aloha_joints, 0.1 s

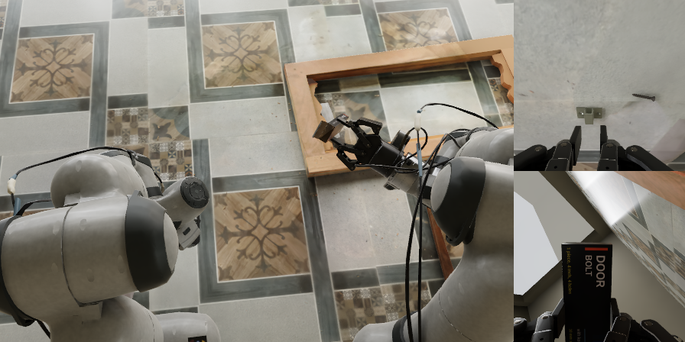R joints -11 25 -4 -138 106 90 -32, 544 -118 201, 51 86 3, -57 36 -74, 49. L joints 11 3 2 -165 76 149 22, 281 367 45, -5 50 -87, -99 -12 -1, 24. Camera -2 57 1192, 39 1 -92, 6 -100 1
[0.185, 0.051, 0.028, -2.882, 1.323, 2.597, 0.380, 0.27, -0.194, 0.444, -0.074, -2.415, 1.846, 1.577, -0.563, 0.55]

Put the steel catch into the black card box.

[0.188, 0.152, 0.033, -2.830, 1.387, 2.613, 0.308, 0.27, -0.194, 0.444, -0.074, -2.415, 1.846, 1.577, -0.563, 0.55]
